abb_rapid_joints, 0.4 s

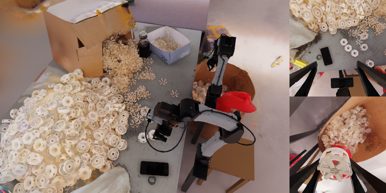R joints -85 120 81 -53 0 -54, 30 -601 -5, -1 4 -100, -52 -85 -3, 65. L joints 12 77 97 -84 7 12, 274 269 297, 44 -3 -90, -3 -100 2, 98. Camera 187 743 1162, 19 -59 -79, -95 -31 0
T_ROB_R: MoveAbsJ [-85.1,120.4,81.4,-53.4,0.4,-53.7], vmax, fine, tool0;
T_ROB_R: g_MoveTo 65.2;
T_ROB_L: MoveAbsJ [12.2,77.4,97.1,-84.2,6.7,11.8], vmax, fine, tool0;
T_ROB_L: g_MoveTo 98.2;

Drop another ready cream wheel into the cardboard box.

T_ROB_R: MoveAbsJ [-86.8,122.2,84.8,-53.1,0.0,-50.0], vmax, fine, tool0;
T_ROB_R: g_MoveTo 49.1;
